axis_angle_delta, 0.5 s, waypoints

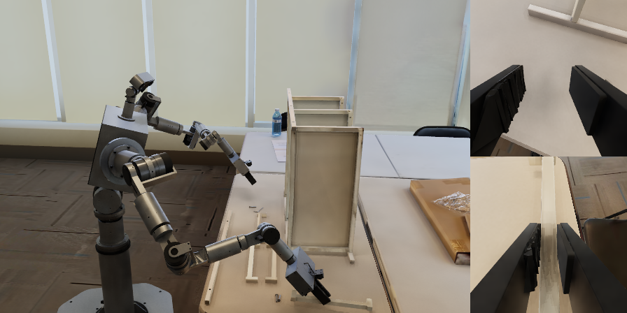R 720 -647 51, 62 -24 -75, -38 -93 -1, 16. L 683 247 94, 58 4 -81, 6 -100 0, 45. Base. Head -20 45. Camera 194 -1844 996, 18 92 -34, 98 -19 0

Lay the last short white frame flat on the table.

right position: -8.8 9.9 2.0; rotation: -0.02 -0.01 1.00 32.9; gripper: 0.0
left position: 0.1 0.0 0.0; rotation: 0.75 -0.59 0.31 0.1; gripper: 4.5
base: 0.0 0.0 -0.1
head: 0.2 -0.1
